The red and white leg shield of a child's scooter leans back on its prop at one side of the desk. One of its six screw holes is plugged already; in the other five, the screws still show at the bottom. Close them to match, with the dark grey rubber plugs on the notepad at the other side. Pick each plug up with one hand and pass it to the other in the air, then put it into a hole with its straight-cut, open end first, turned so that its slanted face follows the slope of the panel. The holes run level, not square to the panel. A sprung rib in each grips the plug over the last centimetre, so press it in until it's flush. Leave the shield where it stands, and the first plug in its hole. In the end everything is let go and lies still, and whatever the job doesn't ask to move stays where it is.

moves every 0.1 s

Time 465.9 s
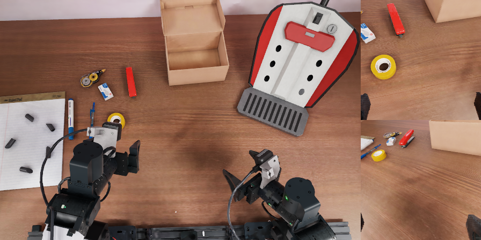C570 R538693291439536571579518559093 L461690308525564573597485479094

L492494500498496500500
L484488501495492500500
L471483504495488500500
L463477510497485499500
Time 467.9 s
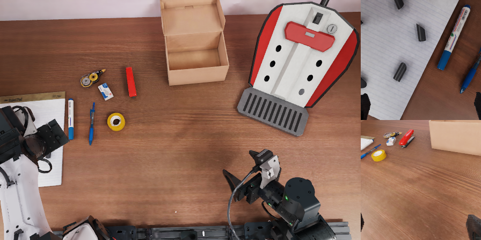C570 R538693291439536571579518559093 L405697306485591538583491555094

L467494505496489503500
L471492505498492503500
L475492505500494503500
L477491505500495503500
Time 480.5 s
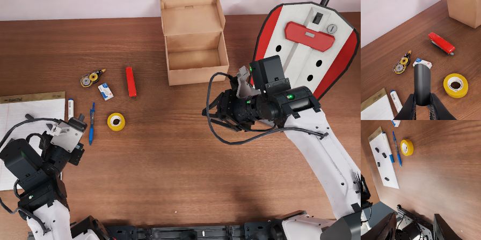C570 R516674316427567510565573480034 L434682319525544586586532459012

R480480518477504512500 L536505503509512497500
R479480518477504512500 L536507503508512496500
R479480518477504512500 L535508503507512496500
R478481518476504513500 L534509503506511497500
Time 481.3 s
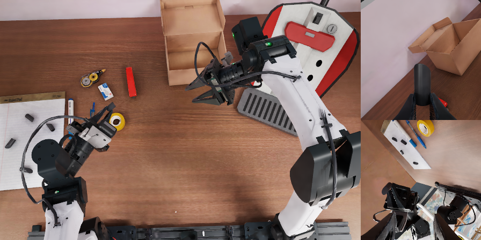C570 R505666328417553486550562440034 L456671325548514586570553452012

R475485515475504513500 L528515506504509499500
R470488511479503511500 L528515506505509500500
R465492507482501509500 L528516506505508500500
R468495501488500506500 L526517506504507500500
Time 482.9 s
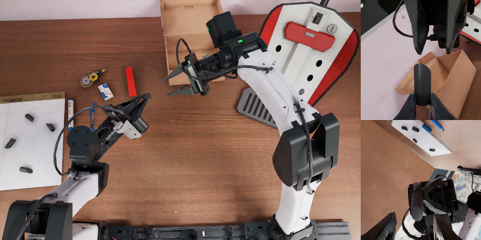C570 R491665333411541480541551424034 L478670333566501575558563448012

R496496495 L498505504500497501500
R496495496 L498505504
R497496496 L499505504
R498496498 L499504503
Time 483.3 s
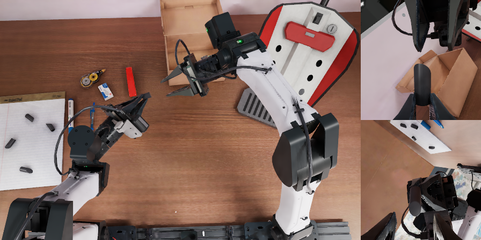C570 R490665332411540479541550424034 L478671333565501576558563449012

R499497499 L499502502
R499498500
R499498501
hold
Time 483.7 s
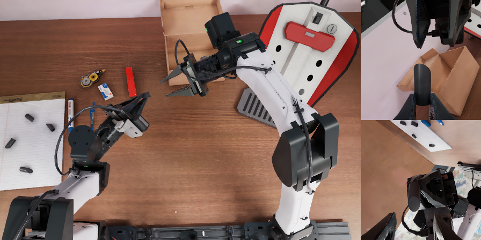C570 R490664332411539478541550424034 L477671334564501577559563450012

hold
hold
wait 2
R496502499499502499500
R493504498498504499500
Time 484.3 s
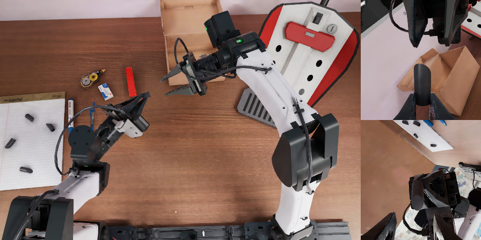C570 R489664332410539479540553425034 L477671334564501577559563450012

R490505495496506498500
R492505491493507496500
R497499492494507496500
R499498494496506496500
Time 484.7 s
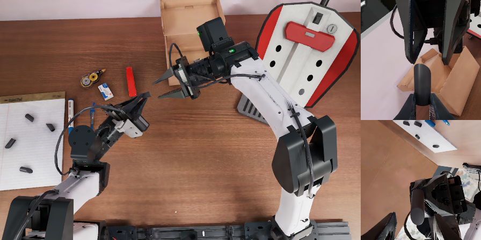C570 R485666331410538480538550422034 L477671334564501577559563450012

R499500496497505497500
R497502496498503497500
R498502496498503497500
R498502497499503497500
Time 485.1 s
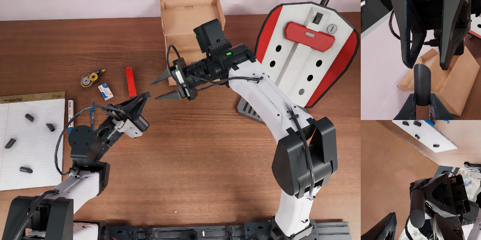C570 R483666330410539481538549421034 L477671334564501577559563450012

R497503497500503498500
R499503497500503498500
R501503497499503497500
R503500498499503497500
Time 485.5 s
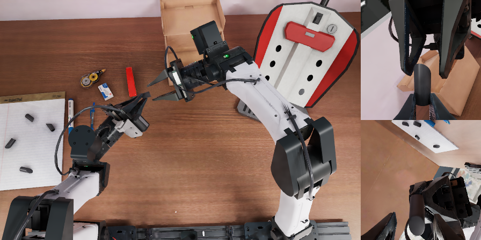C570 R481667330410539481538548421034 L477671334564501577559563450012

R504499499500503498500
R504499499500502498500
R504499498500502498500
R503498499
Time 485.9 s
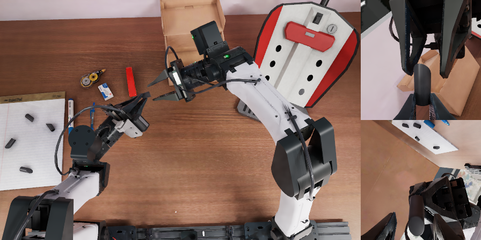C570 R482667330410540482537548421034 L477671334564501577559563450012

R503498499
hold
R501502499
R501502500
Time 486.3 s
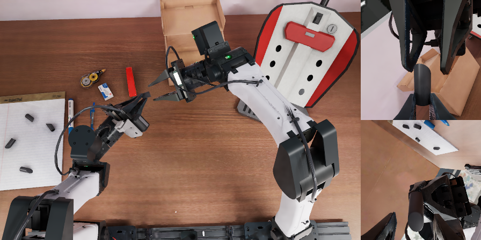C570 R482666330410541483537548420034 L477671334564501577559563450012

hold
hold
hold
hold
